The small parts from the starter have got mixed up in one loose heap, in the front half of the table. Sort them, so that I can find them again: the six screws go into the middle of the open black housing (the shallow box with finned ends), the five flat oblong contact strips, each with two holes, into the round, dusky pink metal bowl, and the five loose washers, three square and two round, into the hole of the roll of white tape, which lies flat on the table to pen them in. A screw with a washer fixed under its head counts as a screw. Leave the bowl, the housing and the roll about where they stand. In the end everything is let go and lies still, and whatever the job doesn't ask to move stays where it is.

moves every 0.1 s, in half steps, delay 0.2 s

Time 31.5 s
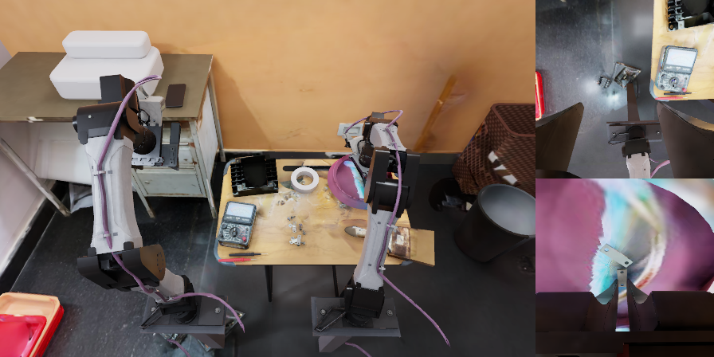C557 R582727393499600506595499532010 L431656361501587549600500499087

R501436507517500496500
R489406495522500494500
R478392485525500493500
R445426460514502497500
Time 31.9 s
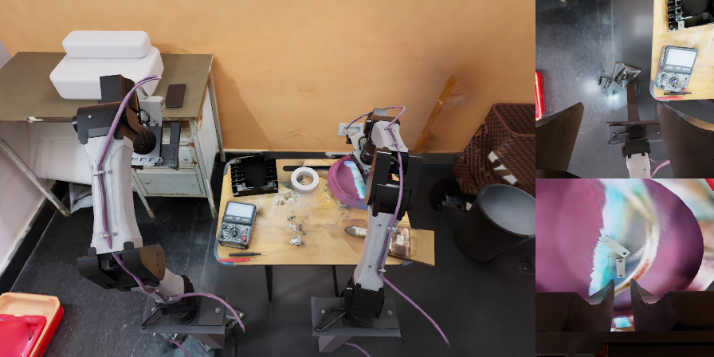C557 R582721393500599512595496532019 L431656361501587549600500499087

R413464444
R378498428492504503500
R365510418487508505500
R366510416489512506500
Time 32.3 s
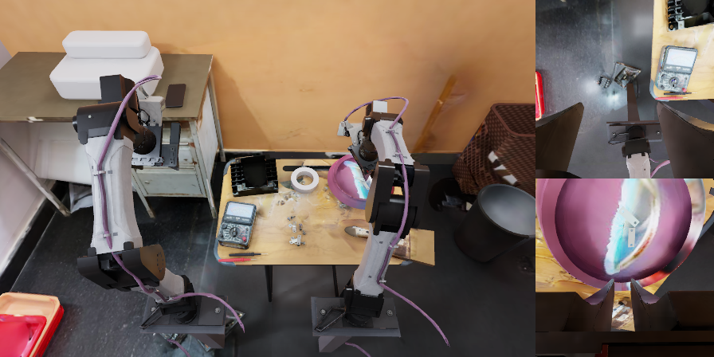C557 R574707387502598521594491532019 L431656361501587549600500499087

R367510413489516506500
R368516411489516506500
R369524409489518506500
R372530408487518505500
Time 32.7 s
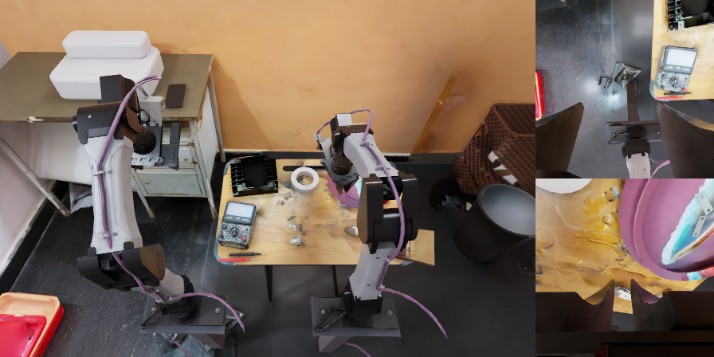C557 R552707373499599517594495533019 L431656361501587549600500499087

R373530410490520504500
R383528421491520505500
R394526428491520505500
R417534444490520504500
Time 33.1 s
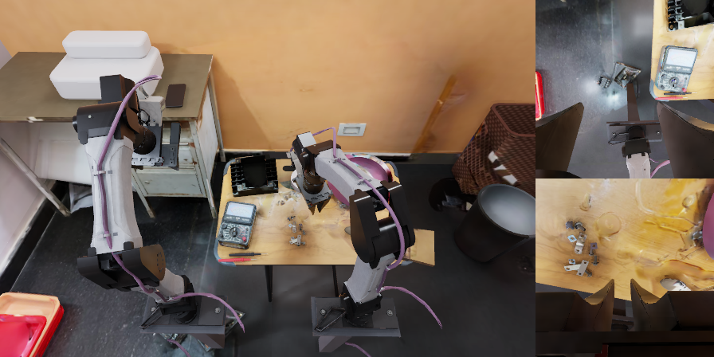C557 R531711359497599511595499531019 L431656361501587549600500499087

R435542454489518506500
R460548466490516504500
R475550472488512502500
R485540479487508499500
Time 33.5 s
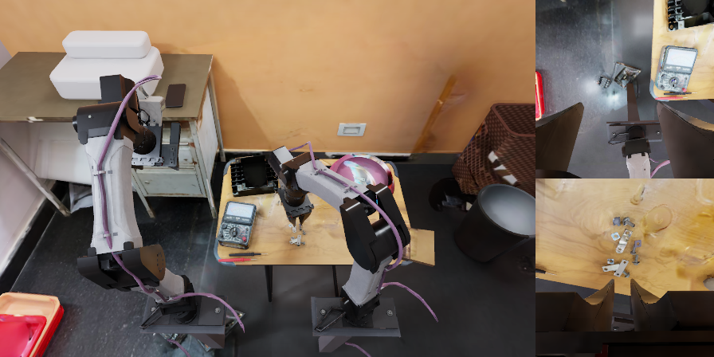C557 R519715351495599511597502526019 L431656361501587549600500499087

R489530480487504499500
R490526483487502499500
R490524483489502500500
R490524483490502498500
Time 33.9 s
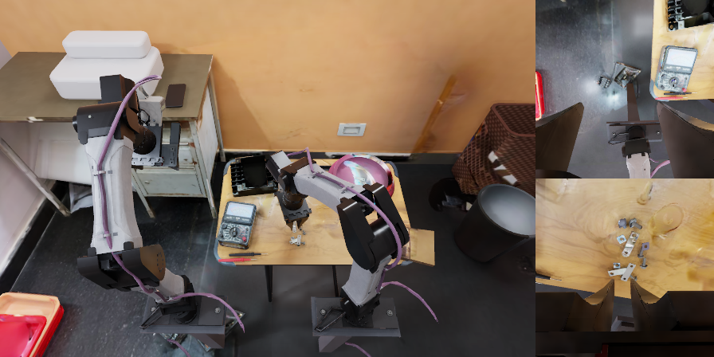C557 R517717350495599510597503522019 L431656361501587549600500499087

R492524484490502498500
R493520486490500498500
R495512491
R497504497
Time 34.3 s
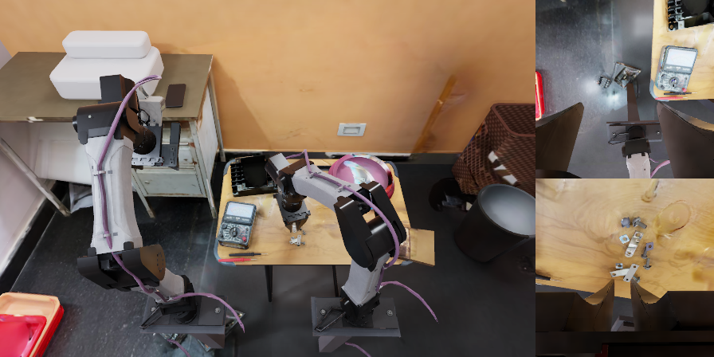C557 R517719349495600507598503521019 L431656361501587549600500499087

hold
hold
hold
R494510498499484497500
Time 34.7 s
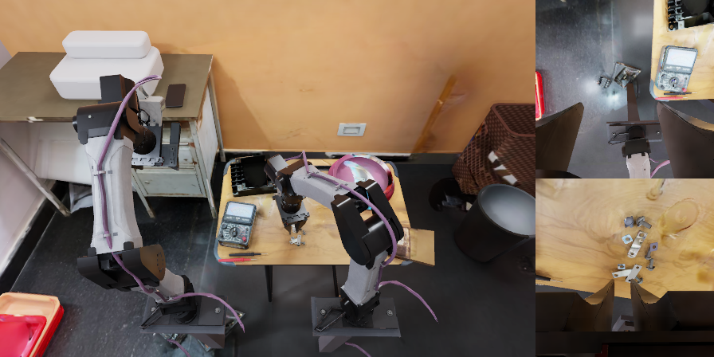C557 R516720348495600505598503521019 L431656361501587549600500499087

R492524494498468495500
R493538495494470493500
R500544500492480492500
R506538502492490492500
R505528504495492496500
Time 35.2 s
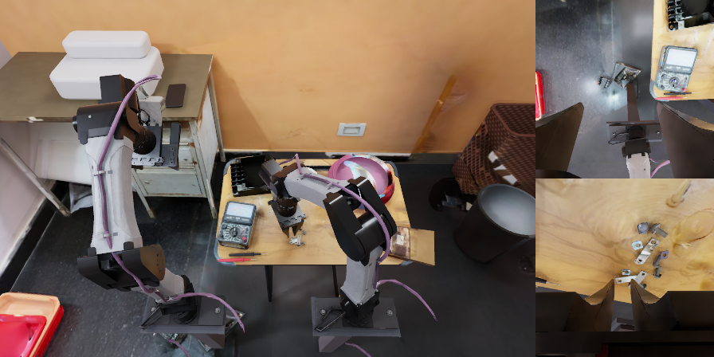C557 R514725347497600502595502531019 L431656361501587549600500499087

R502512505501494498500
R501504507
R501504507
R501504507
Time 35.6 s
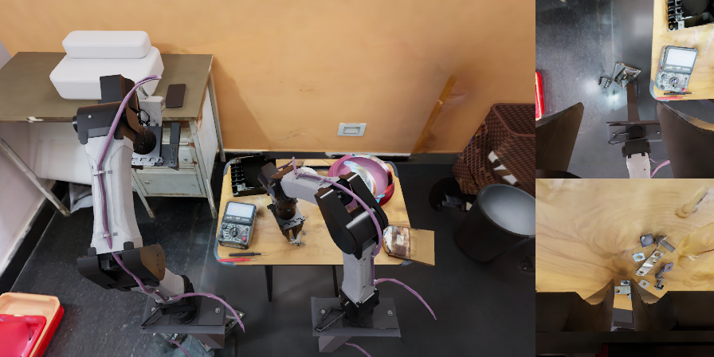C557 R515728347500600498595501532019 L431656361501587549600500499087

R501504507
R501504507
R501504507
R501504507
R501504507
R501504507
R501504507
R501504507
R501504507
R501504507502496501481
R501504507502496501481
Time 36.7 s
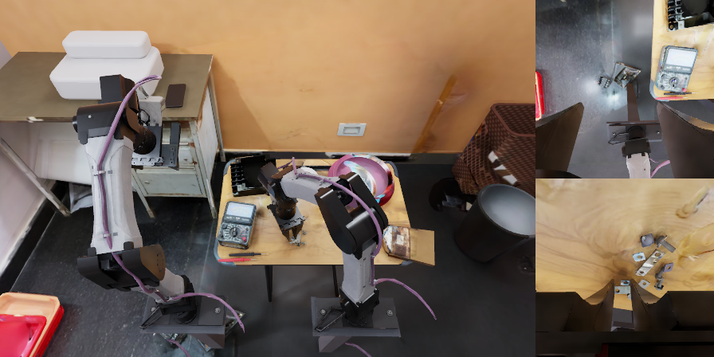C557 R515728347500600498594501533019 L431656361501587549600500499087

R501504503500498500492
R501504503500498500492
R501504503500500500492
R498496506504500502492
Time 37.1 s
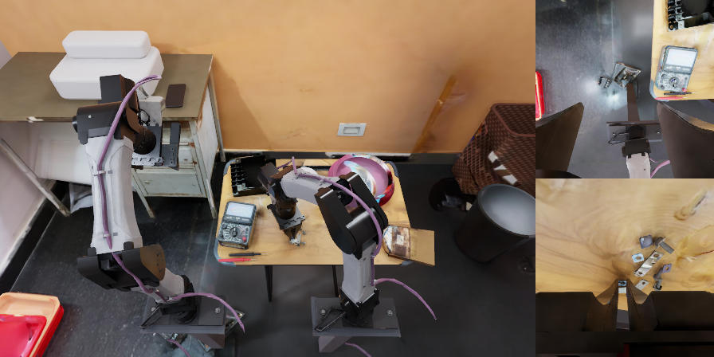C557 R515728347500600499594500534009 L431656361501587549600500499087

R497486507507500505492
R493470512512500507492
R491456516517500511492
R494456510513500510492
R498462506510500506492
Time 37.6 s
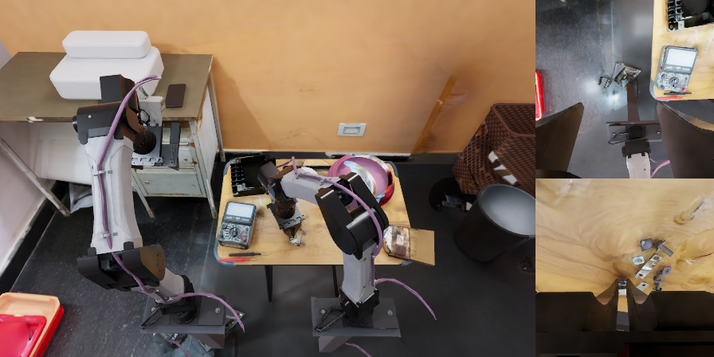C557 R514728348498600501594501535009 L431656361501587549600500499087

R501472503507500505492
R502476501
R502476501
R502476501505502504492
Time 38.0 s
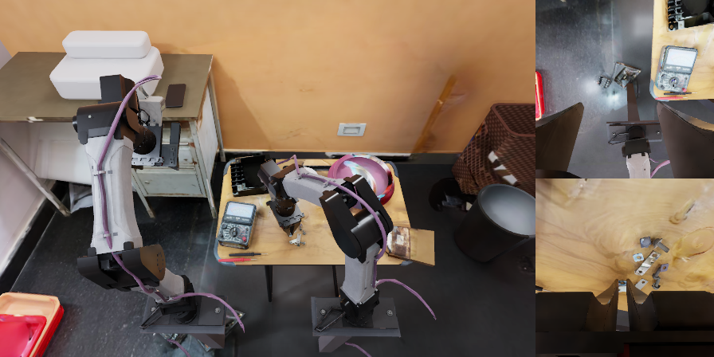C557 R514726349496600504594502535009 L431656361501587549600500499087

R500480500
R502490496
R502496494
R502500496
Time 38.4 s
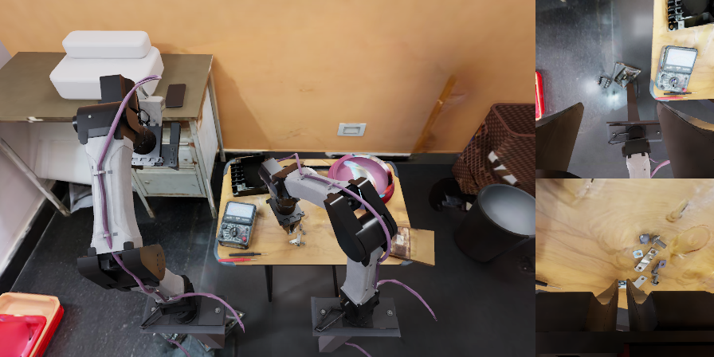C557 R513723350494600507594503535009 L431656361501587549600500499087

R501500498
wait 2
R506496516500504500492
R512492533502506501492
R524480579504510500492
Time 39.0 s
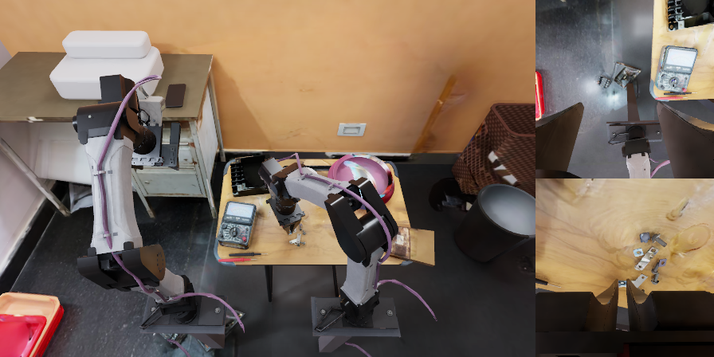C557 R513723350494600507594503535009 L431656361501587549600500499087

R528470620508512501492
R535472651508512501492
R542476654506510500492
R546484655504510500492
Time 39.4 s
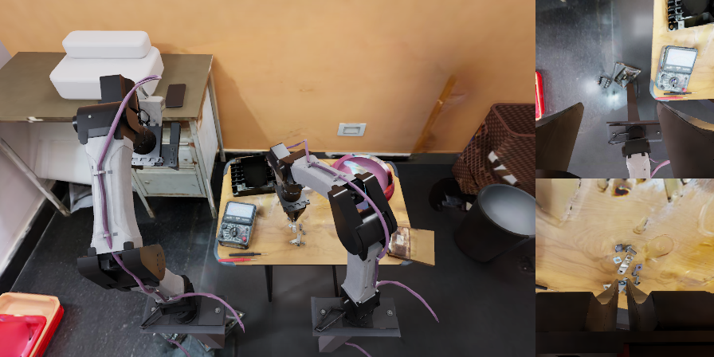C557 R518718361494599509596504527009 L431656361501587549600500499087

R545490657506510500492
R540510644506510500492
R537526630506510500492
R525554582504510502492
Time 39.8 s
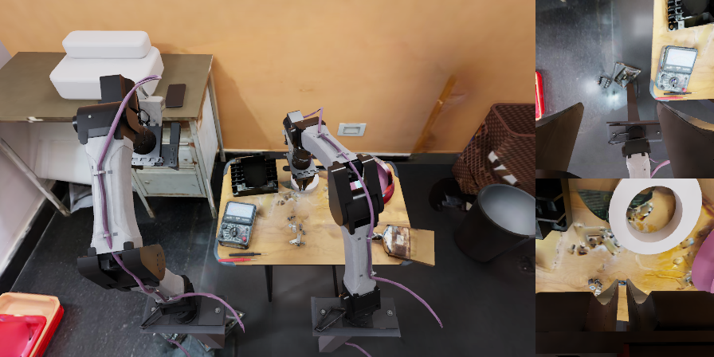C557 R525713386494599513598503518009 L431656361501587549600500499087

R514574545502510501492
R504572517500508500492
R501570498494506498492
R502558494493506497492
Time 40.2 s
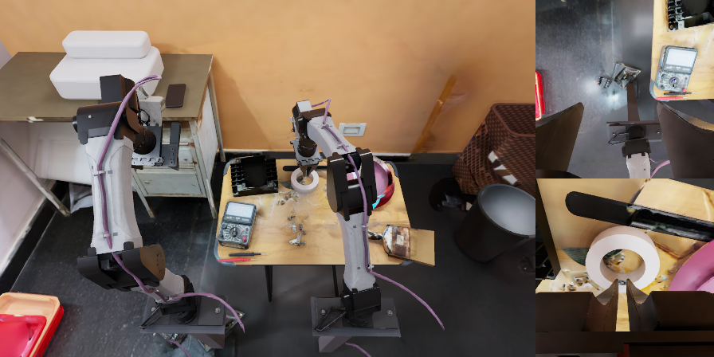C557 R529718399494598518599504513009 L431656361501587549600500499087

R503544497494504498492
R504536502494504498492
R502532501
R502530501
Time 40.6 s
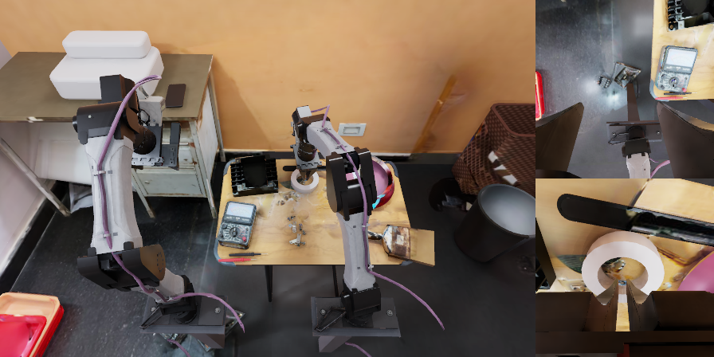C557 R529722398494598518599504511009 L431656361501587549600500499087

R504530502
R503526503
R503516503
R500504504
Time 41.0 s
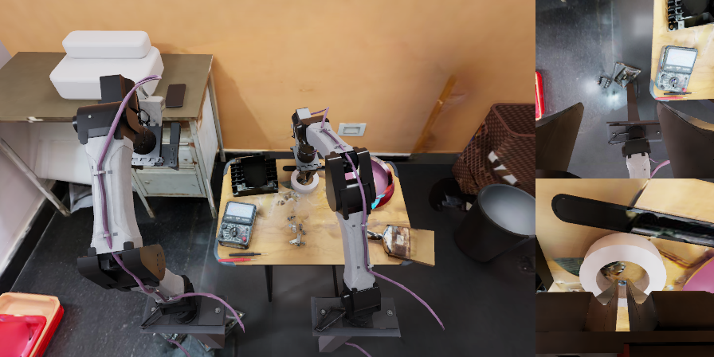C557 R529725398495599516599504510009 L431656361501587549600500499087

R500498504
R500496504
R500496504
R501496503
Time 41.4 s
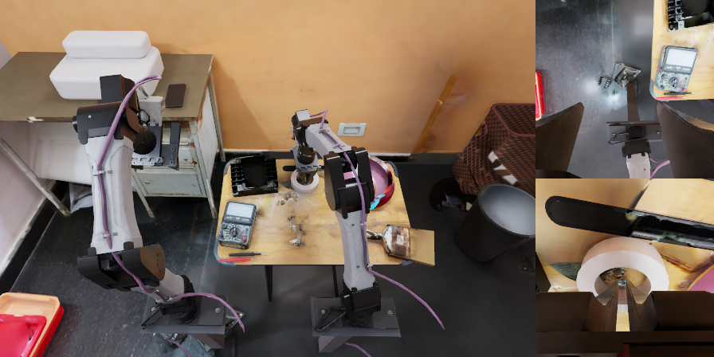C557 R529727398495599515599504510009 L431656361501587549600500499087

R501496503
R501496503
R501496503
R501496503
R501496503
R501496503502500501514
R501494503502500501511
R500476504506500500508
R500460506510500502500
R500434506516500504500
R500410506522500505500
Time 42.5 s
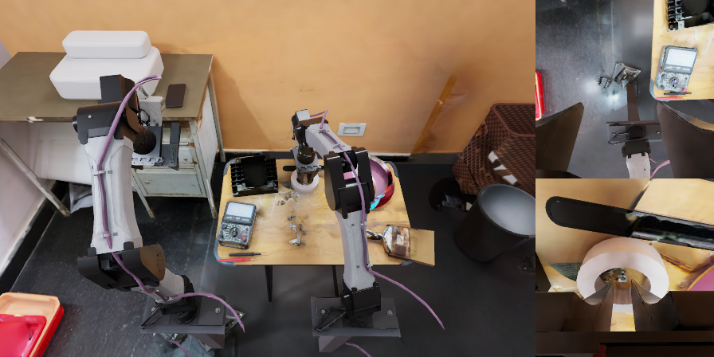C557 R529727398495599515599504510020 L431656361501587549600500499087

R489412459517504505500
R478432407507508503500
R471466356491516501500
R455488336485520500500
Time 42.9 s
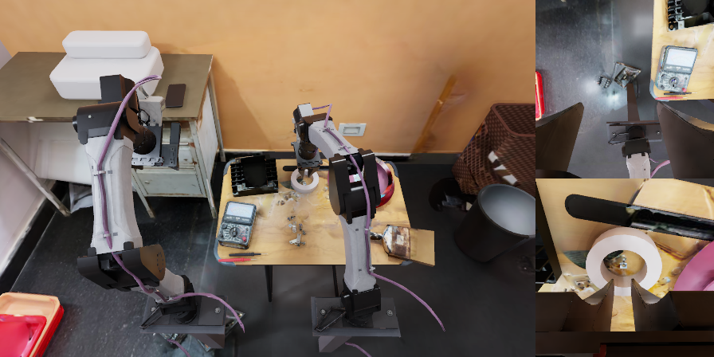C557 R529717396493597523600505508020 L431656361501587549600500499087

R456502341482524501500
R462504352482528501500
R471514382480530500500
R476524401480532500500
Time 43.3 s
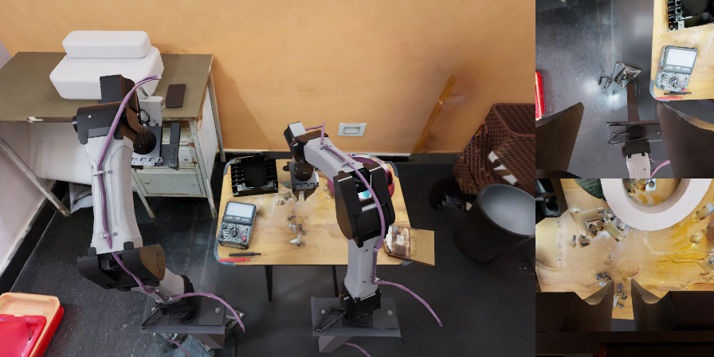C557 R523715371495599514600505500020 L431656361501587549600500499087

R484532433485526500500
R486534455488518502500
R487518475495510502500
R490510476495504502500
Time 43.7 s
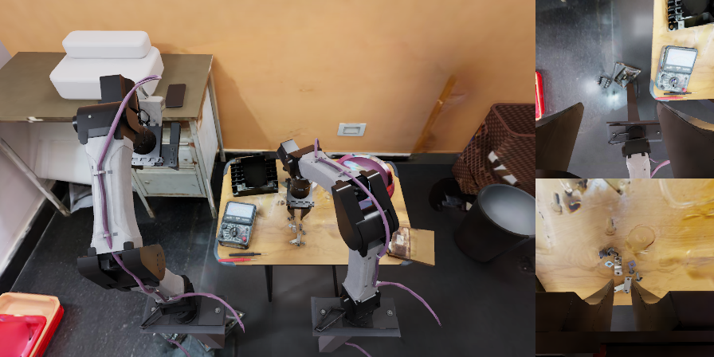C557 R520720358498600506599503486020 L431656361501587549600500499087

R493510475
R495508476
R495508476
R495508476496496500500
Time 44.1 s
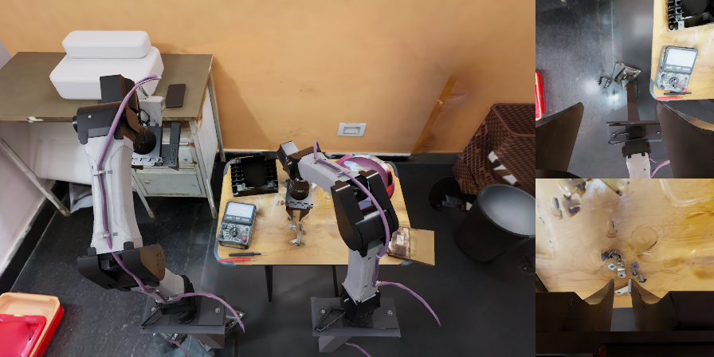C557 R519720358498600507598503482020 L431656361501587549600500499087

R496504483
R497500492
R497496497
R498496499
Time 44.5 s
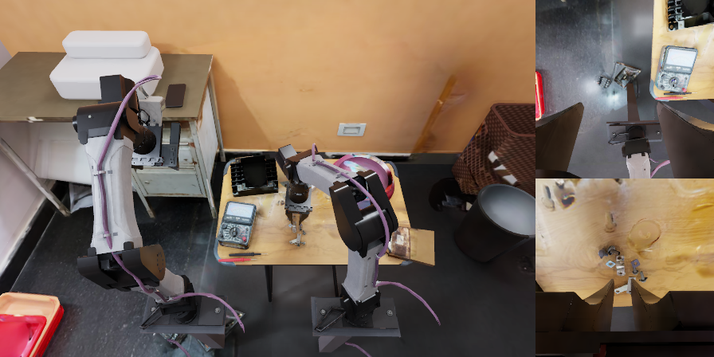C557 R519722356498600504598502483020 L431656361501587549600500499087

R498494499
R499494502
R499496502
hold
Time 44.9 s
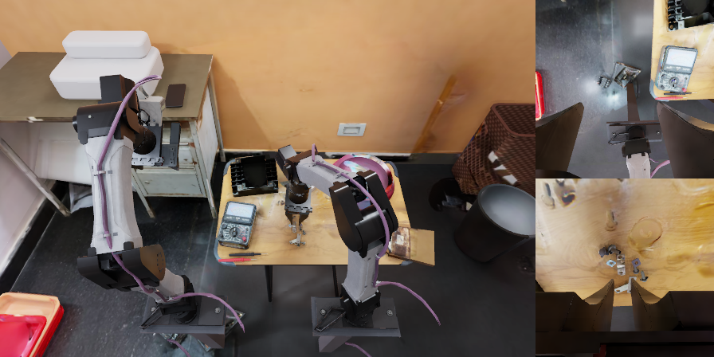C557 R519722355498600504599503483020 L431656361501587549600500499087

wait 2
R498508499498500499500
R494518500496500498500
R494530498493500497500
R497542497489502495500
R502546494488502493500
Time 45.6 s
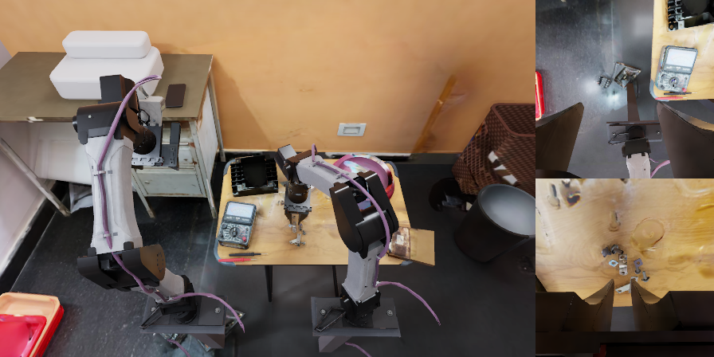C557 R518722356497600506599504484020 L431656361501587549600500499087

R502542494490502494500
R502530494492502494500
R505526493491502496500
R505524493491502496500
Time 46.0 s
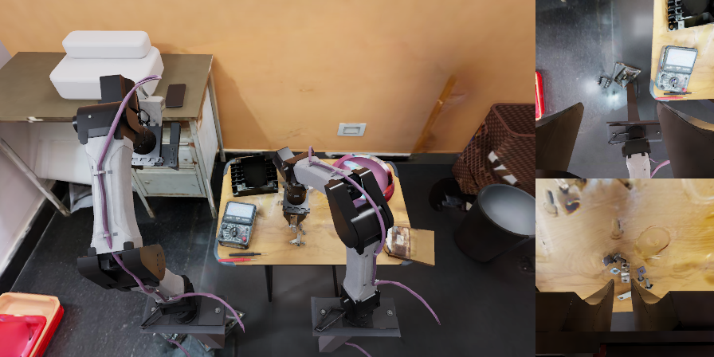C557 R518725356498600504599503484020 L431656361501587549600500499087

R505522493493502495500
R506522496493502495500
R507522494493502495500
R504518495493502497500
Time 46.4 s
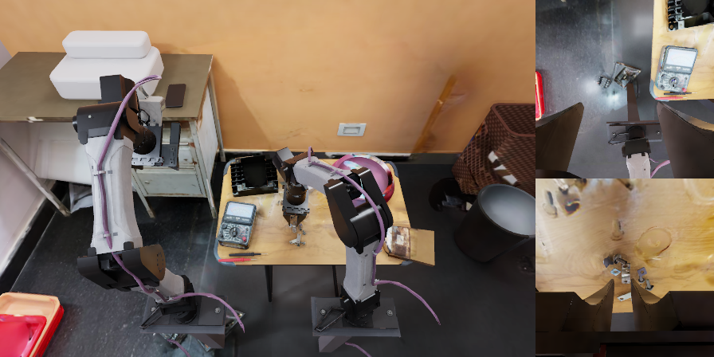C557 R517726356498600503599502484020 L431656361501587549600500499087

R503510497
hold
hold
hold
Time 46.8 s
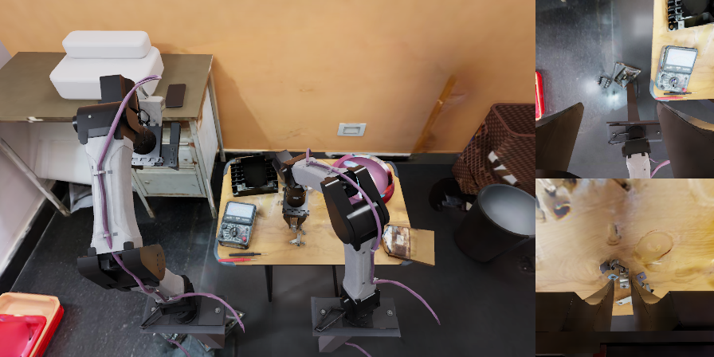C557 R518728355500600500599500483020 L431656361501587549600500499087

R502500501500500500480
R502500501500500500480
R501500503500500500492
R499500502500500500492
